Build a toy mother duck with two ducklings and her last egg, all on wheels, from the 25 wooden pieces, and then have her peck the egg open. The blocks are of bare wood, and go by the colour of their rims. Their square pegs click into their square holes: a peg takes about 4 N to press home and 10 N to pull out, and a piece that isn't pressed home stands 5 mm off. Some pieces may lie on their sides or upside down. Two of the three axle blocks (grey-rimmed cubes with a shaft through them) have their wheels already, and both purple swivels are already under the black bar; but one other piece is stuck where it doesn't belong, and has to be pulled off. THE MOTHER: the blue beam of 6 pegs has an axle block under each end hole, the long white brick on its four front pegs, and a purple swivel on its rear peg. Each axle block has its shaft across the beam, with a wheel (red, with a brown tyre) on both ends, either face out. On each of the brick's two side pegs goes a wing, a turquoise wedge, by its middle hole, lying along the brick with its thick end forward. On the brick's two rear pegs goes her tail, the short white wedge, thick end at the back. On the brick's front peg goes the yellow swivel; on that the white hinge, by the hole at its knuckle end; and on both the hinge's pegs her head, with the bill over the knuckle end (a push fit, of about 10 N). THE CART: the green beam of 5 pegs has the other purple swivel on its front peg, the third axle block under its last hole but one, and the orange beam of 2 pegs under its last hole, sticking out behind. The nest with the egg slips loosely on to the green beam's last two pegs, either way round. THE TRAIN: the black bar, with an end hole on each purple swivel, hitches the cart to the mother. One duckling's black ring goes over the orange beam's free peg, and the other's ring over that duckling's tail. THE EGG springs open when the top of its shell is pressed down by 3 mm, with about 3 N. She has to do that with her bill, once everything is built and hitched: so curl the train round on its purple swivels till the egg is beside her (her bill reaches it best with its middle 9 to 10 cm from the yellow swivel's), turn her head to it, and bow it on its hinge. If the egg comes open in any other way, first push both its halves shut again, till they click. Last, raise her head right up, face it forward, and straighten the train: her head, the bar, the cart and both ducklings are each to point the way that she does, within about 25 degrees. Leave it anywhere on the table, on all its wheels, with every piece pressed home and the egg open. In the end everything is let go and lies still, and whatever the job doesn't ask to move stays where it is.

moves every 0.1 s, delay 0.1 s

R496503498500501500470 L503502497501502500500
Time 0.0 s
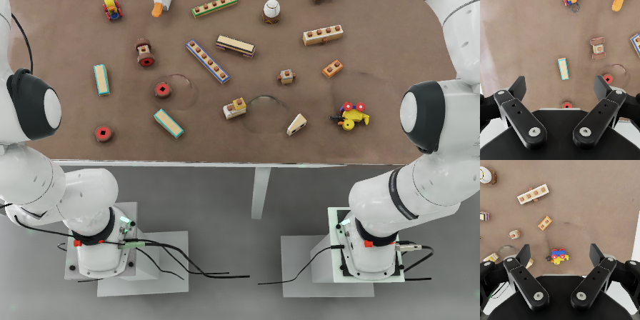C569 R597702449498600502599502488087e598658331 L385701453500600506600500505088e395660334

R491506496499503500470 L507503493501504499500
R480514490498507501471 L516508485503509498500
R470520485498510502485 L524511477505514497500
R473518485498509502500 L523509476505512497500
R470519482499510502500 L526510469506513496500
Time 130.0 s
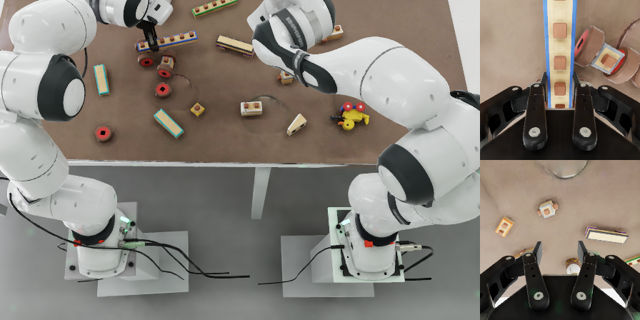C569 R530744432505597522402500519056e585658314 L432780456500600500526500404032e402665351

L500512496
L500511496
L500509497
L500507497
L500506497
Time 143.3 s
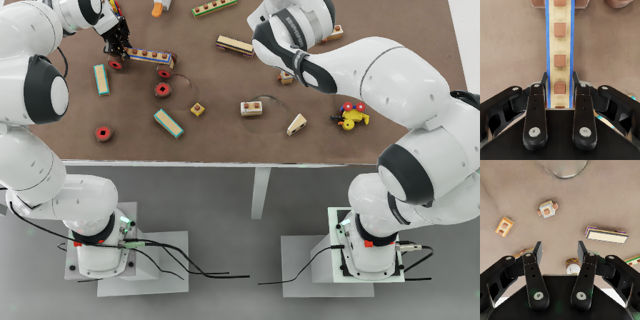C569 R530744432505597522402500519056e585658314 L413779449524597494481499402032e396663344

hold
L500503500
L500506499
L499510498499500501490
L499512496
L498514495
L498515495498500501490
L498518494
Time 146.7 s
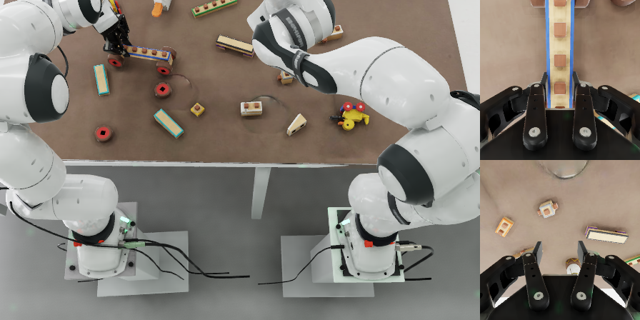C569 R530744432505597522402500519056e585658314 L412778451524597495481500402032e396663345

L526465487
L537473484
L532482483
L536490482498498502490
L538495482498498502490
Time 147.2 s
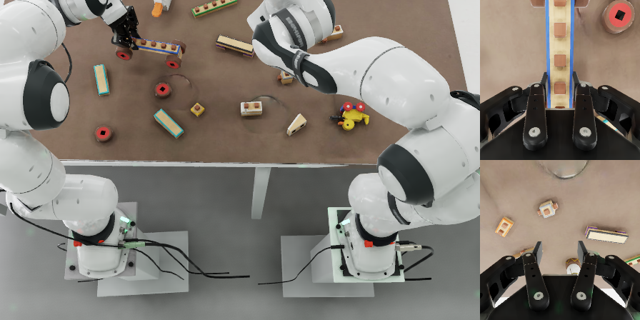C569 R530744432505597522402500519056e585658314 L422770450525597495479500402032e397662342

L541497482498498502490
L545499482
L546501484
L544503486
L541506487
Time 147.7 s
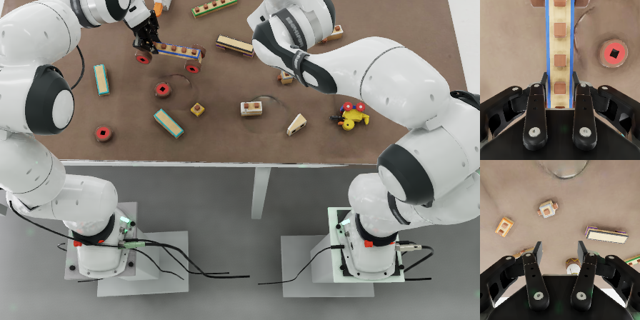C569 R530744432505597522402500519056e585658314 L439770447525597493478499402032e400662342

L537508489
L531509492
L523513494
L516515496
L510516496
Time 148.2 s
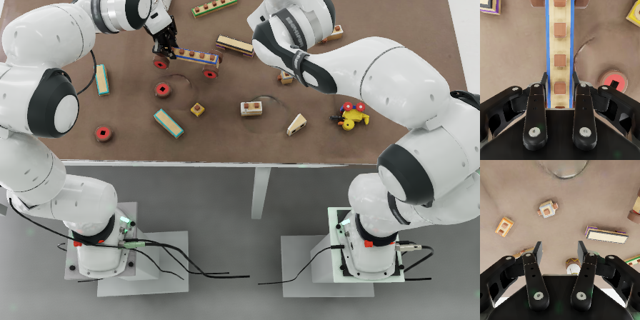C569 R530744432505597522402500519056e585658314 L451773444524597494478499402032e402662342

L507512496
L505510496
L504508496
L503508496
L503509496
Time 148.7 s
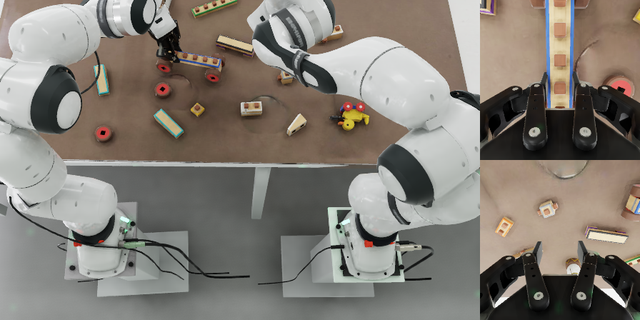C569 R530744432505597522402500519056e585658314 L452777444524597493478499402032e403663345

L503509496
L504508496
L504506496
L504503496
L503502496
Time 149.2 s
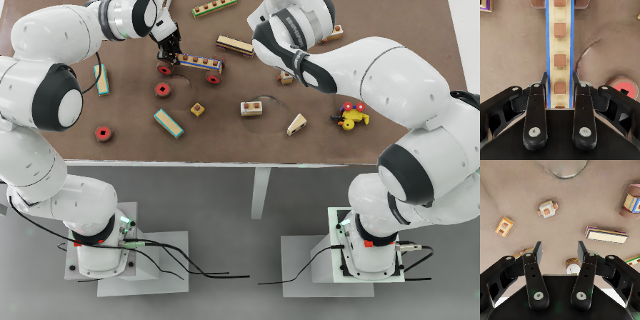C569 R530744432505597522402500519056e585658314 L453780444524597493479499402032e403663346

L503502496
L503502496
L502502497
L501501497
L499501498
L497501498
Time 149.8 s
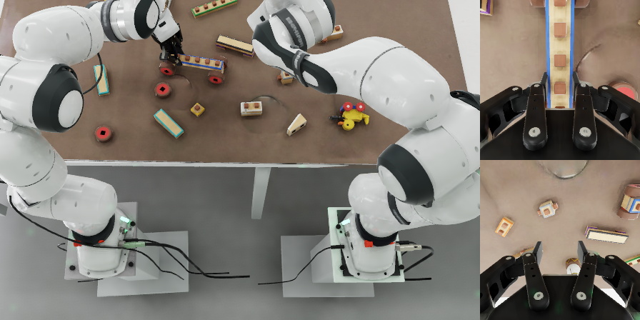C569 R530744432505597522402500519056e585658314 L454780443524597494480499402032e403663346

L496501498
L496501498
L496501498
L497501498
L497501498
L497500498
L498500498
R506500499499502500500 L500500499
R511499499499504501500 L503499499
R526498498498509501500 L503499499
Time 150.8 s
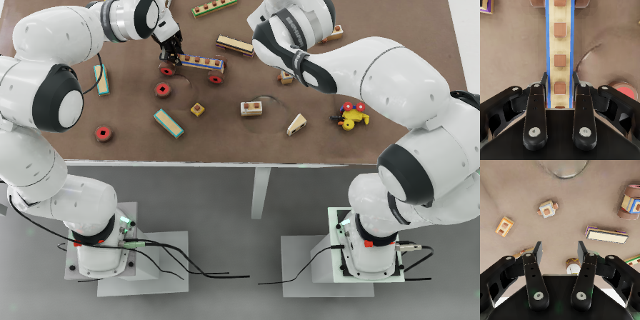C569 R530744432505597522402500519056e585658313 L454780443524597494481498402032e403663346

R539497497497513502500 L503499499
R537498495497512501500 L502499500
R540497494497514502500 L501499500500501500524
R542497492497515502500 L500499500500501500524
R546497492497517502500 L500499500500501500524
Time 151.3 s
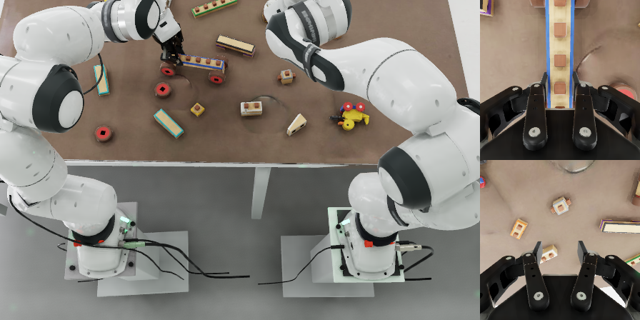C569 R541743433505598520405498531056e585658310 L455780443524597494481498402036e403663346

R549497492496518502500 L500496501500501500516
R550497491496519502500 L499493501
R548498491496519503500 L498491502
R548498491496519503500 L496483502
R548498491496519503500 L495476502
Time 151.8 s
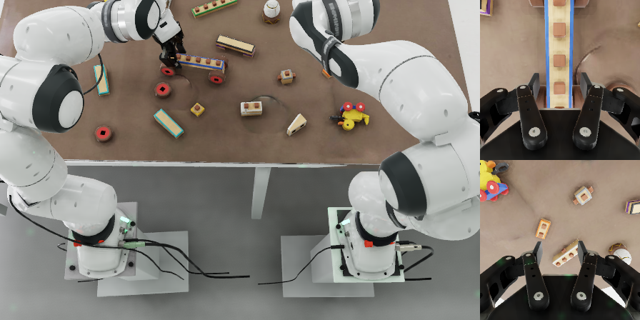C569 R560742432505599516413497550056e586658306 L455780443524597494481498402056e403663345

R548498491496519503500 L493470502
R548498492496519503500 L490464501
R547498492495519503500 L487460500
R546499492495519503500 L486459500
R546499492495519503500 L488461498500501501532
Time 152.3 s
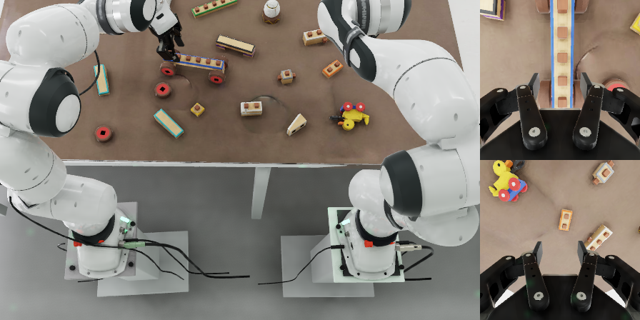C569 R578741431505599511426496568056e586658304 L454772444525597494481499402056e402662343

R546498492495519503500 L491464497500502502532
R546498492495519503500 L494467495500502502529
R546497493495519503500 L502475491500504504516
R547497494495519503500 L510481487501505505500
R546496495495518503500 L517486483502506506500
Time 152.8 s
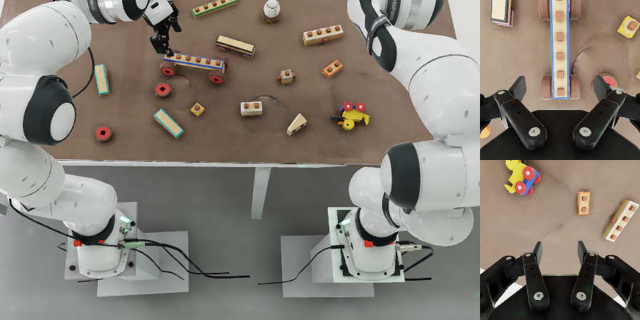C569 R596740429503600507443496582056e587658304 L454762443525597495479500402087e402661338

R542496496495517503500 L526493478502508507500
R539496498495516502500 L530497475503509507500
R536497499495515502500 L532501473503509508500
R528498501495512502500 L533503473504509508500
R522500503495509501500 L533504474505509508500
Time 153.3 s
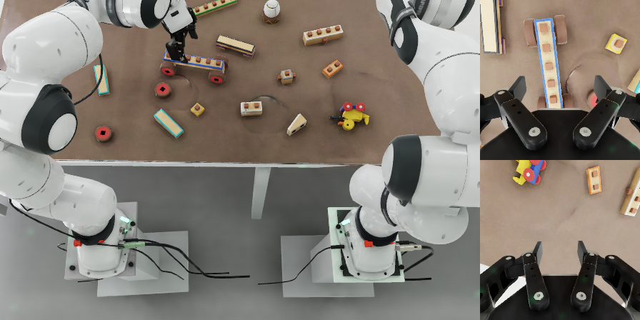C569 R611738426500600505460496591056e588658305 L466761435519598494469500405087e404661336

R517501504495507501500 L533504475506509508500
R511503505495505501500 L533504476507509508500
R508504505495504500500 L534505477507509507500
R506504505495503500500 L534505478506509507500
R505504505495503500500 L535506479506509507500
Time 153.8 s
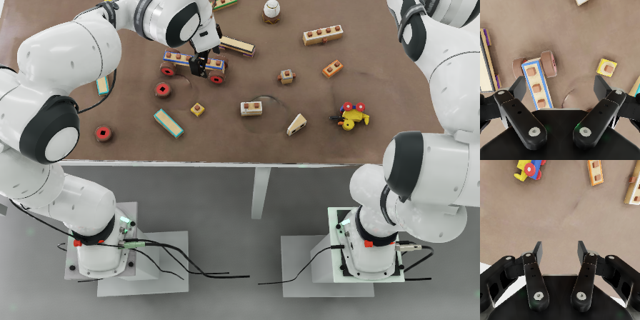C569 R616737426499600505465495594056e588658306 L481763424511599497458502409087e406661334

R505503505495502500500 L536507481506509507500
R505503505495502500500 L538508483506509507500
R505503506496501500500 L541510484505509506500
R505504505497501499500 L543510485504509506500
R503503503 L545510486504509506500
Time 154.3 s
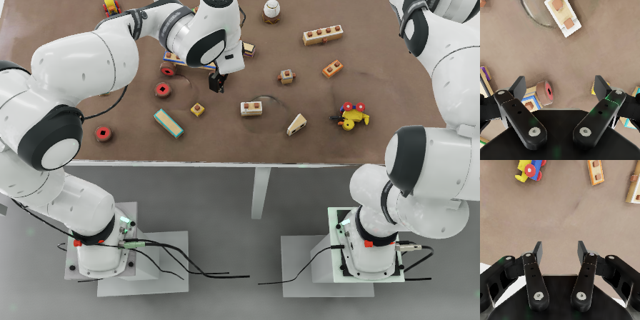C569 R617738427499600502467498594056e589658308 L494765413503600503448504415087e410661333

L546509487504509506500
R498499498 L547509487504510506500
R497498497 L546508487504509506500
R498498497 L546508486503509507500
R499498497 L545507485503509507500
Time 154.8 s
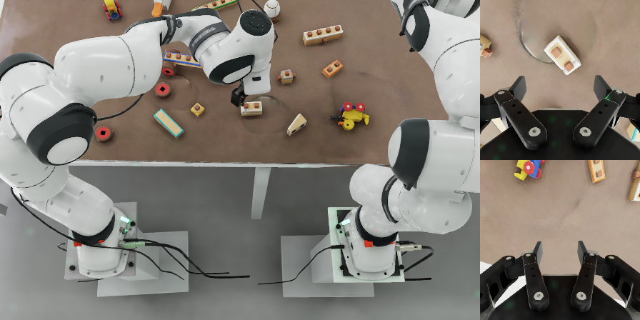C569 R617739428499600500467500594055e591657311 L510769404498600509437506422087e415663338

R500498497 L545507485503509508500
R500498497 L545507486503508507500
R500499497 L546508486503508507500
R500499497 L546508486503508507500
R500500497 L534506494503506506500
